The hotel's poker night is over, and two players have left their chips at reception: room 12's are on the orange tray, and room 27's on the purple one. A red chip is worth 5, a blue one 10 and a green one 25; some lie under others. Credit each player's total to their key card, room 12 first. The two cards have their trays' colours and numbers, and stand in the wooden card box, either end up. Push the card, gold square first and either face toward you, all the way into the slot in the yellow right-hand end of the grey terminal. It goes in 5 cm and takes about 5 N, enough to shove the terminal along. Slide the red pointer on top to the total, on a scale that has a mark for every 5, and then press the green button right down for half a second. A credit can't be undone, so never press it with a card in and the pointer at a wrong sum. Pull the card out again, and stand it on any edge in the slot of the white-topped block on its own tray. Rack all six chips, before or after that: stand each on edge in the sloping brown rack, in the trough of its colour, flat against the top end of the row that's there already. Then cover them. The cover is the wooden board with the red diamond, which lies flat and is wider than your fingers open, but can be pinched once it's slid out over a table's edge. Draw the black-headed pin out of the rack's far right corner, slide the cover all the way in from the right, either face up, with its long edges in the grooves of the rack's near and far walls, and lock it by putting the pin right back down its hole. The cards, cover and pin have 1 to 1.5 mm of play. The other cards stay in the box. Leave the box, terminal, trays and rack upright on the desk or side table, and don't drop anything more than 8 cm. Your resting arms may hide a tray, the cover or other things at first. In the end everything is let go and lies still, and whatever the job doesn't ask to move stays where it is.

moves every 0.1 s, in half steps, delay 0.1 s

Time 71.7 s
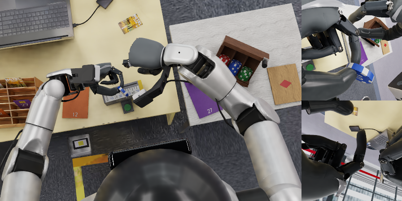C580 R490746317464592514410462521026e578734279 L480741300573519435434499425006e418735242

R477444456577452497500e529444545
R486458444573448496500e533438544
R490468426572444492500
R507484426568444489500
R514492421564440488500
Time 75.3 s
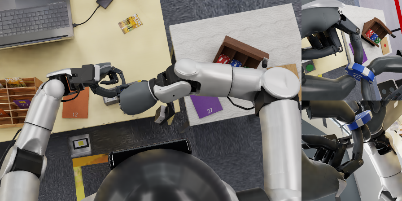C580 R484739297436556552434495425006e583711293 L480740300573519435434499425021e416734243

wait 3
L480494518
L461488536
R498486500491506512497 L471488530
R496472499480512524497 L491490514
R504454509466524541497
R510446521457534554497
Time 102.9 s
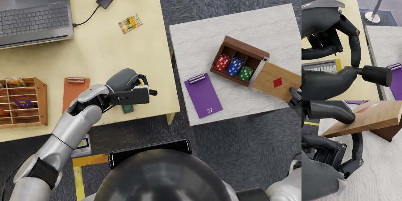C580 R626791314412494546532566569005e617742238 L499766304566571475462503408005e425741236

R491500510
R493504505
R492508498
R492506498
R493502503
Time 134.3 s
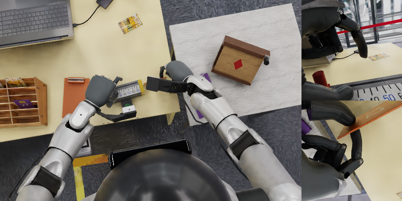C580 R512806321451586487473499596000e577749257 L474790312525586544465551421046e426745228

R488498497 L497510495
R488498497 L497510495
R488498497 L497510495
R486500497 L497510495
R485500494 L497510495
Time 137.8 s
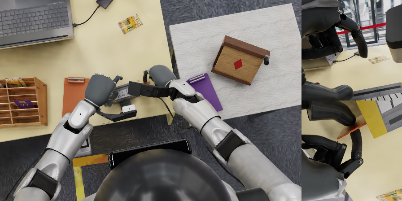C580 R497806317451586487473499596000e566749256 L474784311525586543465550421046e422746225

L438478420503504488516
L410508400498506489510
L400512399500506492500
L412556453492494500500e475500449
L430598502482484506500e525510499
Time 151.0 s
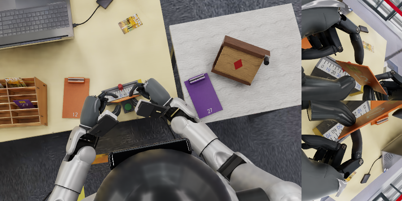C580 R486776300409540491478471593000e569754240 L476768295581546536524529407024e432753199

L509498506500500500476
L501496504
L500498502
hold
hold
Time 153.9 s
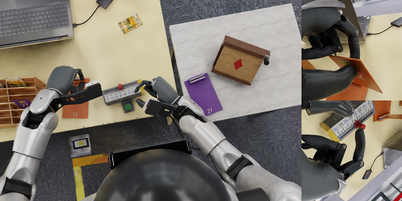C580 R492773300409540491478471593021e575755238 L442782314524597505494507400000e408743223

L447550533488488534500
L480524518494494515500
L498504510
L505498503
L504498501
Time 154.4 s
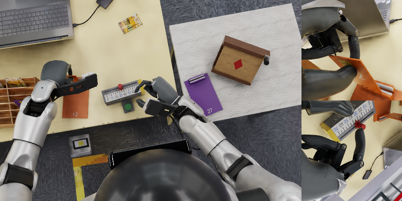C580 R492773301409540491478471593021e575755238 L432791319504600498501498400000e409739231

L504498501
L504498501
hold
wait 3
L502502502
L503504505502500500500
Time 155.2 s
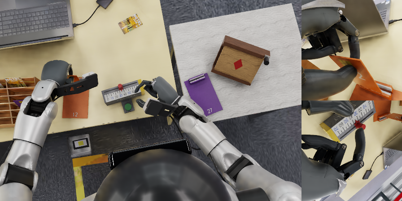C580 R492773301409540491478471593021e575755238 L432791320504600498501498400000e409739231

L505506507
L506506508502502500500
L506504508504502499500
L505504507
L503508503
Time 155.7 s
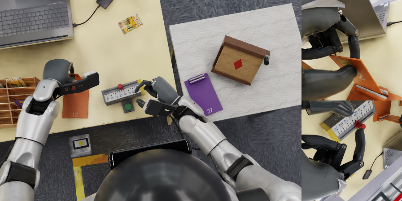C580 R492773301409540491478471593021e575755238 L433792321504600501501501400000e411739233

L502510502
L502510500
L502506500
L502506500
L500508500
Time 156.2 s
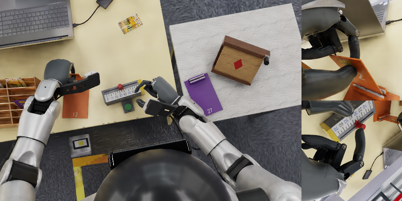C580 R492773301409540491478471593021e575755238 L433794322505600501501501400000e412739234

L500510500
L500510500
L502510500
L502512498
L502510498
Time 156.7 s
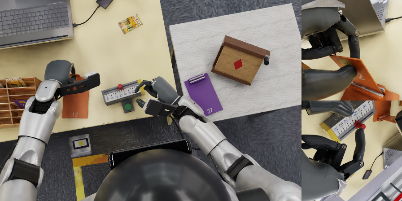C580 R492773301409540491478471593021e575755238 L433796322505600501501501400000e413739234

L500510500
L500510500
L502510500
L502506500
L502504498
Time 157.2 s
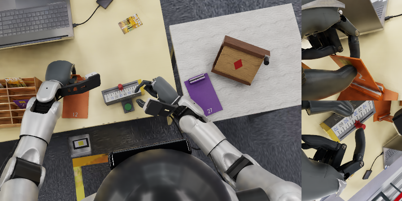C580 R492773301409540491478471593021e575755238 L433798322505600501501501400000e414739235

L500500500
hold
hold
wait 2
L500500500500500500524
L500500500500500500524
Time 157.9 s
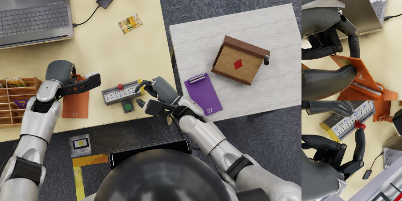C580 R492773301409540491478471593021e575755238 L433798322505600501501501400003e415739236

L500500500500500500517
hold
hold
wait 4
L498486500
L498472500
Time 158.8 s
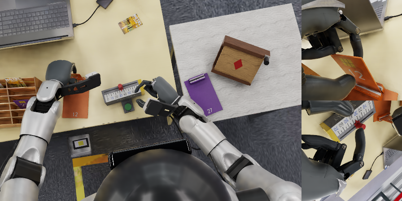C580 R492773301409540491478471593021e575755238 L434797322505600501500501400020e414739235

L485448493503498497500
L474430486
L439420463503500495500
L412416447504500493500
L381442430498498500500
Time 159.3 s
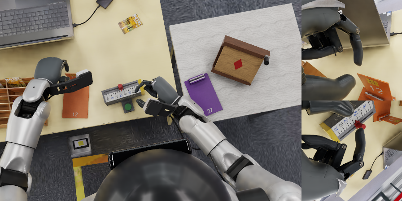C580 R492773301409540491478471593021e575755238 L428779319510599504500504400020e403738227

L374462422497498505500
L369490419494494509500
L369512419490490510500
L397528429490492508500
L427530444490494506500
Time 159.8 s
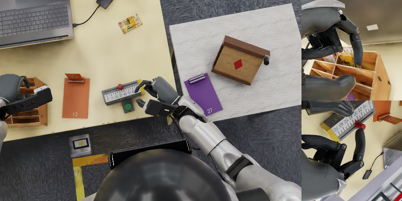C580 R492773301409540491478471593021e575755238 L399773302507600501504501400020e386733210

L464522467493496505500
L487508487
L497502497
L497502497
hold
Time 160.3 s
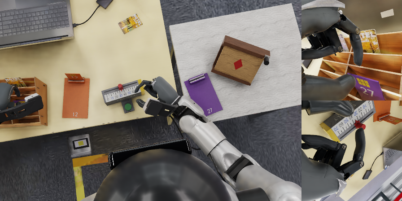C580 R492773301409540491478471593022e575755238 L392776297505600498506497400020e383731206

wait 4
L500516498500498498500
L501534496498496498500
L506542493
L509536496
L506520499498502500478
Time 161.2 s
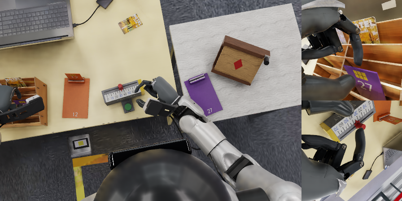C580 R492773301409540491478471593022e575755238 L392782296505600497508497400020e384732206

L504508501498502500478
L502500502500500500495
hold
hold
hold
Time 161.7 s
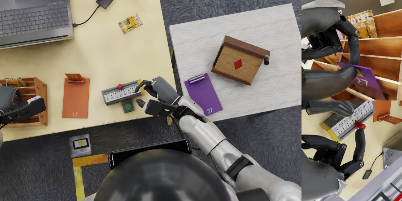C580 R492773301409540491478471593022e575755237 L392783296505600497508496400000e385732206

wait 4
R510480509492508506500 L500486500
R523462517483514511500 L500472502
R536444512467518517500 L496452501
R544432504453518524500 L496438501
R533448489456510521500 L494432501
R521466480466502513500 L494432501
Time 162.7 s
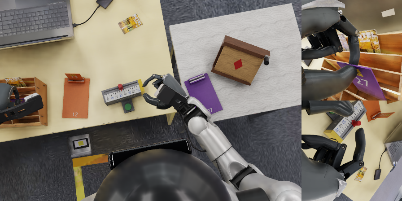C580 R499761303403525494492496600022e577756231 L393773296506600496508496400000e383731205

R507484485482500506500 L534436504508504492500
R503494497 L574442507514510483500
L614464503513512470500
L631476503513510462500
L642490508512504456500
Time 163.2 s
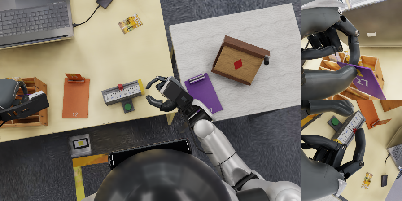C580 R501758301402521492493506600022e578756226 L408759297520598504502504400000e385732204

L642498514511500453500
L648506517507496450500
L647510519503494449500
L648510515499494449500
L647506511499492451500e624544506
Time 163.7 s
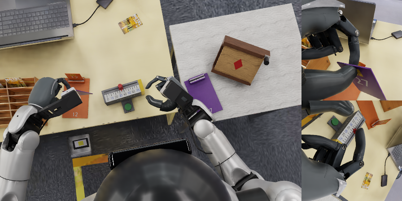C580 R501758301402520492493507600022e578756226 L443759302557582513508510401000e405745206

L646492498497492452500e625534494
L649480487493494449500
L615474481495496458500
L583474480495496468500
L540484487496498483500
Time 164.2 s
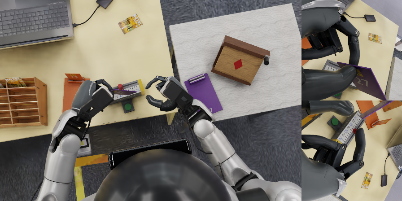C580 R501758301402520492493507600022e578756226 L474756300582556515516503401000e429752205

L516494493497500493500
hold
hold
hold
R482502496
R464506494502500500500
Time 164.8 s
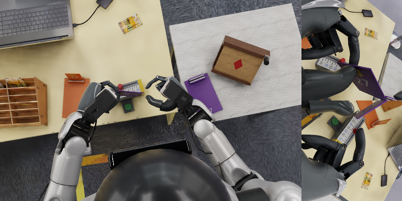C580 R500758301402520492493507600022e577756226 L478755299584552514517500401000e433752204

R455506492
R456506494
R474502496502498500476
R490498498502498500476
R500498500502500500495
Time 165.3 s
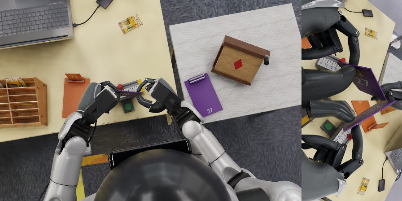C580 R492759300402520492493506600004e572756227 L478755299585552514517500401000e433752204

hold
hold
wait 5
L500500502502500500526
L500500502502500500526
L500500500500500500518
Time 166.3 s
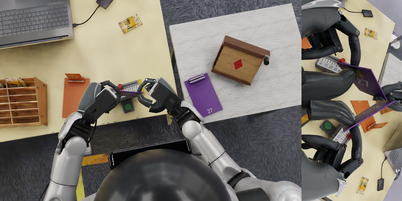C580 R492759300402520492493505600000e572756227 L478755299585551515517500401013e433752204

hold
hold
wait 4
L488492497
L477484495
R519506515502492490500 L491522494496514526526
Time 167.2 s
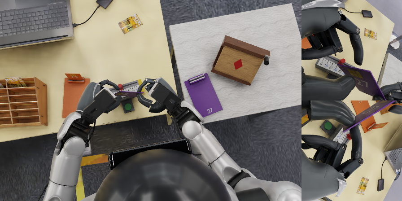C580 R492759300402520492493505600000e573755229 L477753299585551515517501401022e432752204

R539512527506486481500 L514562491493528550526
R564518568513484472500 L515592499491534568515
R571526592513482468500 L507608504492534578500
R574542605516486467500 L479608512495530583500
R566554599513488468500 L455602516495526583500
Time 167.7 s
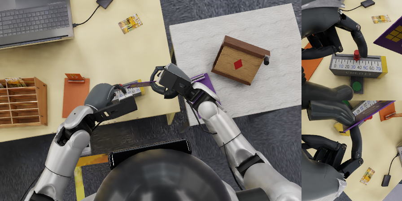C580 R504765312411540481479501598000e582754242 L480774296548587491491495401045e424750214

R553582576511490468500 L447574519497518565500
R539600556511490468500 L450548519499512549500
R522616521509494471500 L468522513502506527500e503496513
R510616500508496475500 L488504508502500509500e511502498
R498596481504496484500 L507500497
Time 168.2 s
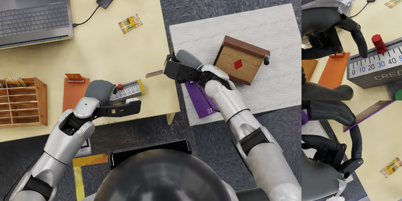C580 R515789326426565480472498596000e583748259 L470788299504599486482487402046e421746224

R496568481502498490500 L505502495
R496532489
R497508497
hold
hold
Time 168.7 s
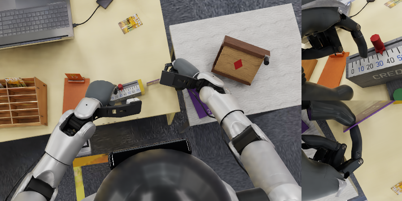C580 R515801322431569479471499596000e578748260 L470788299505599486483487402046e421747223

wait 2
L500514502500500498500
L500530502499500496500
L498526502
L500512502
L498510500
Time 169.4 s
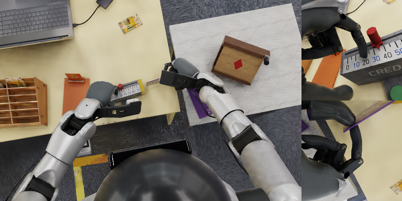C580 R515801323431569479470499596000e578747261 L471792299507599485482487402046e422747223

L495514495497500503500
L493512494
L493512494
L494512492
L494512492
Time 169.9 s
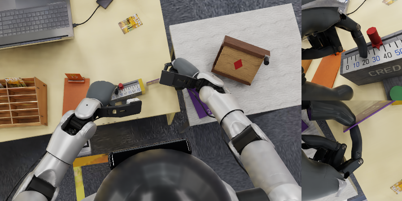C580 R515801323431569479470499596000e578747261 L471792300507599486482487402046e422747223

L493512494
L493512494
L494512492
L494512492
R494500499500502498500 L493512494
R488500497501504496500 L493512494
R484500496 L494512492
R491500496500502498500 L494512492
R493500496 L493512494
R489500495 L493512494
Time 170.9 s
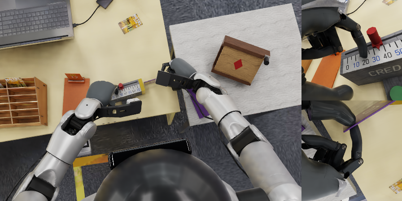C580 R513801323432571482472499596000e577748260 L471792300507599486482487402046e422747223

R489502495 L494512492
R489502495 L494512492
R489502495 L493512494
R487500495 L493512494
R487500495 L494512492
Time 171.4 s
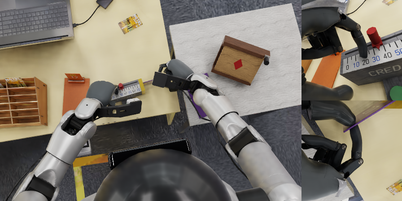C580 R510801322432571482473499596000e575748259 L471792300507599486482487402046e422747223

R487500495 L494512492
R487500495 L493512494
R487500495 L493512494
R487500495 L494512492
R485500494 L494512492
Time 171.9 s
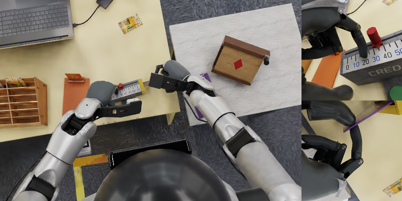C580 R507801321432571482473499596000e574748259 L471792300507599486482487402046e422747223

R485500494 L493512494
R483498494 L493512494
R483498494 L494512492
R483498494 L494512492
R483498494 L493512494
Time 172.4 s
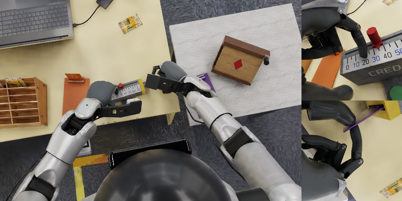C580 R504801320432571482473499596000e572748258 L471792300507599486482487402046e422747223

R485498494 L493512494
R485498494 L494512492
R483500494 L494512492
R483498494 L493512494
R483498494 L493512494
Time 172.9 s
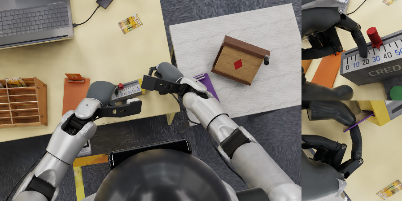C580 R501801319432571482473499596000e570748258 L471792300507599486482487402046e422747223

R483498494 L494512492
R487498495 L494512492
R489498495 L494512492
R491498494 L494512492
R500500500500500500500 L494512492
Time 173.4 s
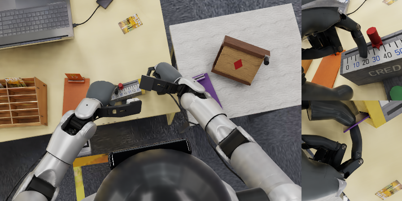C580 R500801319432572483474499596000e569748258 L471792300507599486483487402046e422747223

L494512492
L494512492
L495512493
L495496497500502502500
L496480499
L485464511514508511516
L472454524528516521516
L475470519519510515510
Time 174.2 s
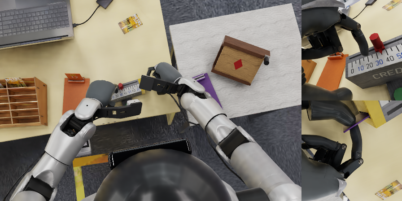C580 R500801319433572483474499596000e568748258 L470788300501600491478492403055e420747223

L483488511507502506500
L493510505
L495522503
L497526503
L500526502
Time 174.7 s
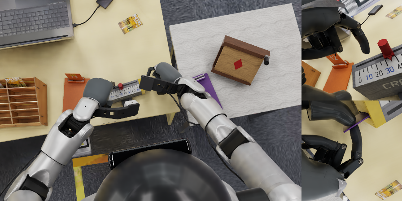C580 R500801319433572483474499596000e568748258 L467788302496600497476496403059e417746224

L500516502
L500504500
hold
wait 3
L515500507
L533500516
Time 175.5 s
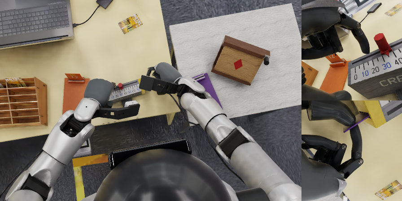C580 R500801319433572482474499596000e568748258 L468791302496600497476496403059e419746224

L535496516
L526492514
L510496509
L505496507
L501496504
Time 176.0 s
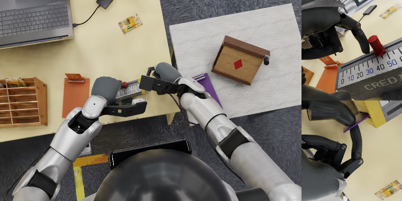C580 R500801319433572482474499596000e568748258 L473791304496600497476496403059e423745227

L499496504
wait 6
L495502497
L489502493
L489492493
L493480494
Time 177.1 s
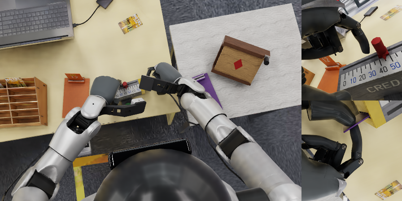C580 R500801319433572482474499596000e568748258 L472790304496600498475497403059e422745227

L508476475501506506488
L523480452503512515488
L532514429506520526494
L532542421508524535500
L521570437513528544500e514510483
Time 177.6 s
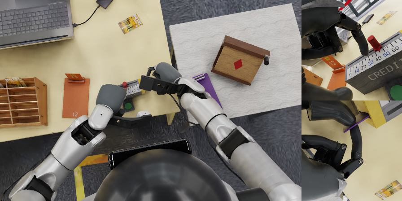C580 R500801319433572482474499596000e568748258 L477788294481598503465497406051e421746224

L513582462518530549500e520502502
L512562492515526540500
L508528527518520531500
L506506528513510515500
L506500510
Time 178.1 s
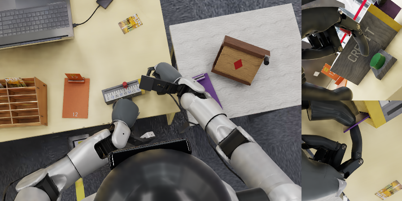C580 R500801319433572482474499596000e568748258 L480802289452584524447494415051e425746225

L504498501
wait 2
L502512500
L500524502498500498500
L498530502
L498530500498500498500
